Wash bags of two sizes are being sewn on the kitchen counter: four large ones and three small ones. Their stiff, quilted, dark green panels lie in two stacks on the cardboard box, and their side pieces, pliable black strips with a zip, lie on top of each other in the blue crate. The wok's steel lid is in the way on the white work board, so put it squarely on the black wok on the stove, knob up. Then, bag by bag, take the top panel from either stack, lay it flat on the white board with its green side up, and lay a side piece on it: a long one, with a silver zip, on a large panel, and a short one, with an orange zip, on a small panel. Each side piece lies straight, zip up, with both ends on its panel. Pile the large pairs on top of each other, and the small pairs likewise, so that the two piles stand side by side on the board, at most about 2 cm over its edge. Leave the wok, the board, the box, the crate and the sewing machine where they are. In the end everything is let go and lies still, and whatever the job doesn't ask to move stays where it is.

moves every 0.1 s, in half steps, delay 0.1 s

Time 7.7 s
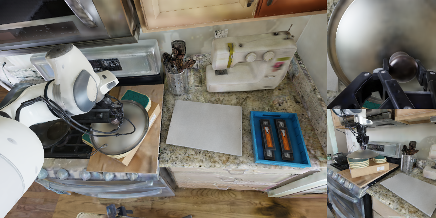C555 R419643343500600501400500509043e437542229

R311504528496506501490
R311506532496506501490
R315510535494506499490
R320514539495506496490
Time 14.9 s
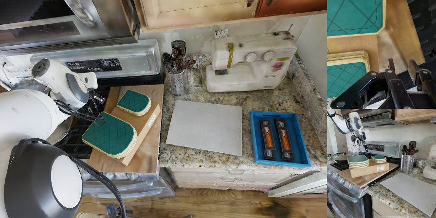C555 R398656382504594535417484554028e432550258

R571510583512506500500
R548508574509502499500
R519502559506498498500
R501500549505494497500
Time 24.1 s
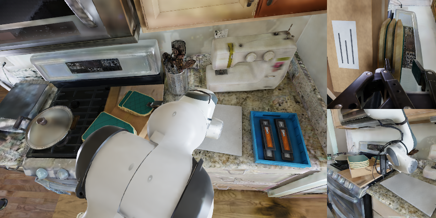C555 R452667371415514550488401507034e476565268

R499472496496504493491
R498480494494504494471
R498490494493504497479
R497498495492504498480
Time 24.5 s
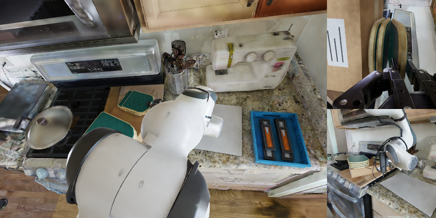C555 R452663372415515551486401506017e474562266

R497504495492504498485
R498504497492504498485
R499504498492504498485
R499502498493502497490
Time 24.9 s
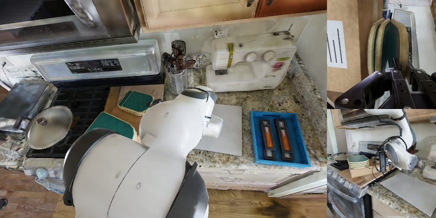C555 R452662371415515551486401507015e474562266

R499504498
R499504498
R499506498
R504490495501500502490
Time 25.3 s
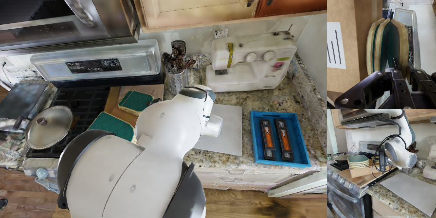C555 R452662371416517551486401509015e473561265

R508474495503500505490
R538452478507508510490
R568430461509516513490
R608428439512534514490
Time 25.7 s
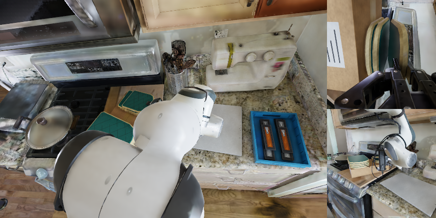C555 R454660371417517553486401510015e472559263

R638434422510550512490
R647454414510562508490
R643470412509566503490
R633482415509568499490
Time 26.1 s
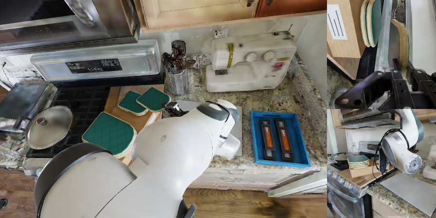C555 R475654362433513573494401511015e471554254

R631492422505568497490
R631494426504568495490
R634494427506568494490
R638500427505570492490
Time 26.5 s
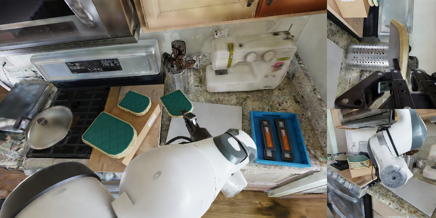C555 R496655351464513592499401513015e467549245

R643508426502570492490
R641534427497564492490
R641556430495558492490
R627590439493544493490
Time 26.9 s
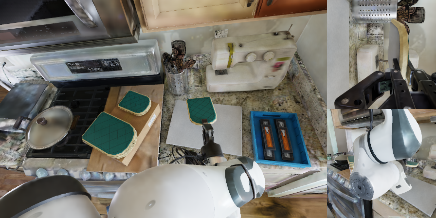C555 R517659339499516599504401516015e465547240

R618618450488534493490
R601634465487524494490
R595636477487516494490
R578612492491510494490
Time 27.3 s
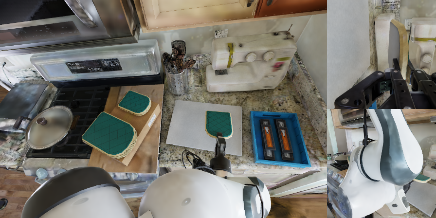C555 R530673329518523596508403522015e472550243

R568588498494506494490
R552556507497504492490
R540530510500500493490
R531512511502500492490
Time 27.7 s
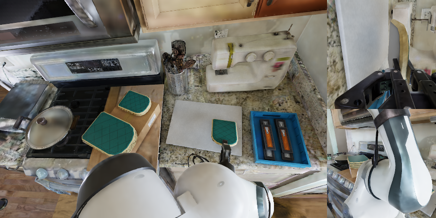C555 R536686327522528594510404526015e480556248

R527504511503498491490
R524502511503498491490
R523504509502498492490
R519504507503500493490
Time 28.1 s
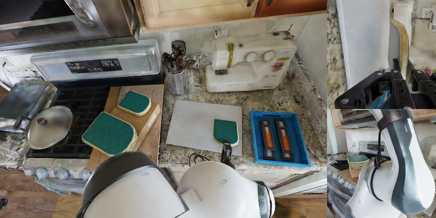C555 R538686328522528594509404526015e482557249

R513506506
R505504504
R501500504
R498496504
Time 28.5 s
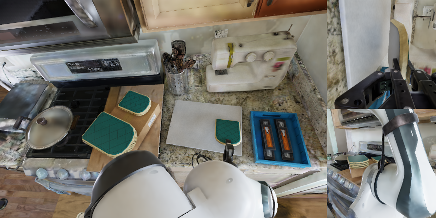C555 R540687328523527594506404526015e483559250

R497494502
R497494502
R496494501
R497496499
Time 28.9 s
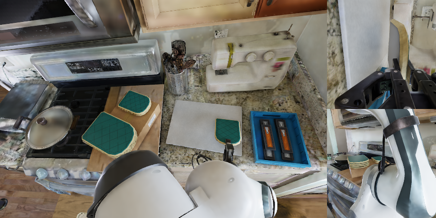C555 R540687329523526594506403525015e484559250

R499496498
R499496498
R499496498
R499496498
R497496499
R501514502497500499490
R502532503496502501490
R505544504494502502490
R503556505494500502490
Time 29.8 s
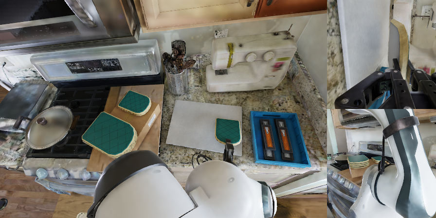C555 R540688329524526594506403525015e484559250

R503550505494500502490
R504538507
R505528508
R505520508
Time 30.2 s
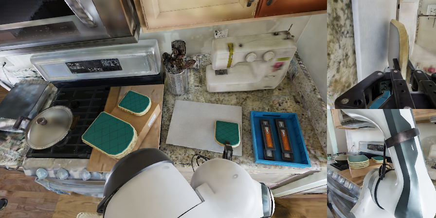C555 R540692328524528593507404527015e486561251

R505516508
R504516507
R502514506497498499514
R501510504
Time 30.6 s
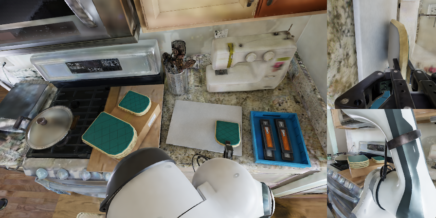C555 R541693329524528593507404527015e487562252

R501506504496498501515
R498502501494500502508
R501506502489500502500
R501512502486500504500
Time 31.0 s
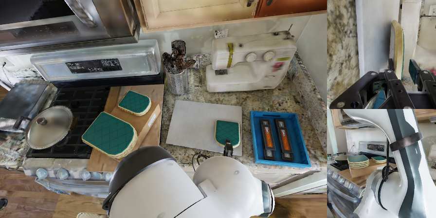C555 R541694330523529593507404528029e487563253

R501514502482500505506
R501514502483500506506
R499510496481502508507
R499504491482502509500
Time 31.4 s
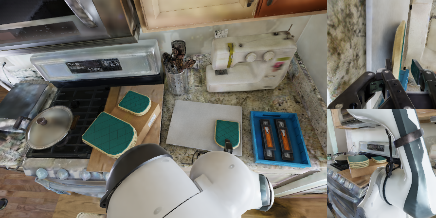C555 R541697330523536590507407536036e486563254

R495498477484502508505
R493494467484502508500
R487490451484502508505
R481488438484500508500
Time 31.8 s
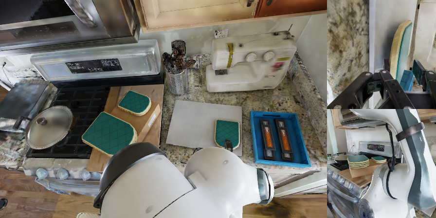C555 R541698329523542588508409542041e484561254

R478452438482488502500
R475416440478478495500
R491388453472464487500
R503372467468456480500
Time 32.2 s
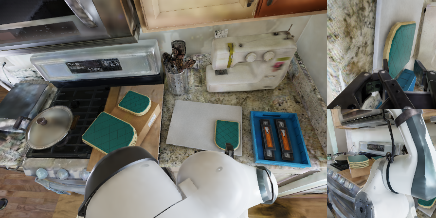C555 R541695324518550585504413550044e480557251

R519390481465450475507
R532416491461448473507
R545450499461448473509
R555476504458448472500
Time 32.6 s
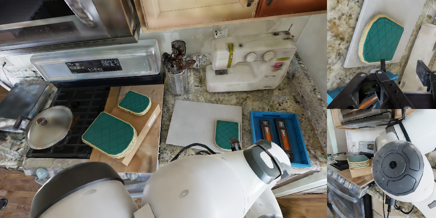C555 R544679323503562579477424561051e471550244

R565492508458448472507
R574500511457446471500
R583504513457446471507
R586508515457448471500
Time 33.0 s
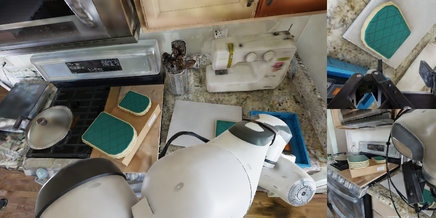C555 R551675325493576565448442562059e472552247

R589508516458448472500
R590508518458446472500
R593510518458446472500
R597510518458446472500
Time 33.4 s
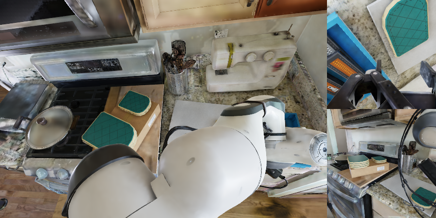C555 R562676329491588546423464553062e477557253

R603518519455446472500
R609526517455446472500
R612546518458452472500
R615562518462456475500
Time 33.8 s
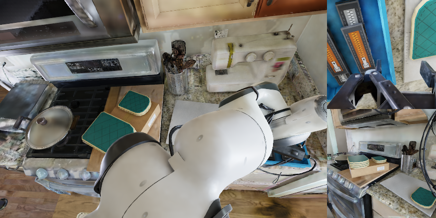C555 R574678334494596527407485533062e483565262

R599564512468464480500
R584556505476472485500
R562532496482484490500
R546508489487490494500
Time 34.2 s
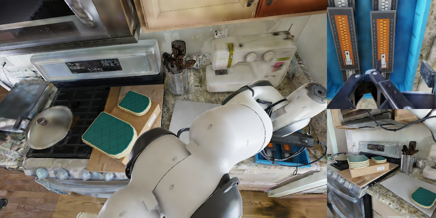C555 R584688338499599515402497518062e490577269

R532490484490494495500
R524482482491496497500
R519482478491498497500
R516484477492498498500
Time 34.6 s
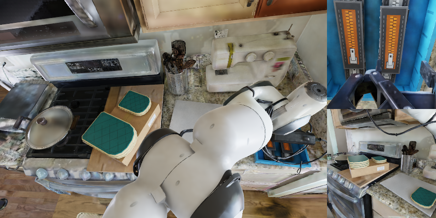C555 R587690339500599513401498515062e492581271

R514488481493500497500
R508492487
R503498493
hold
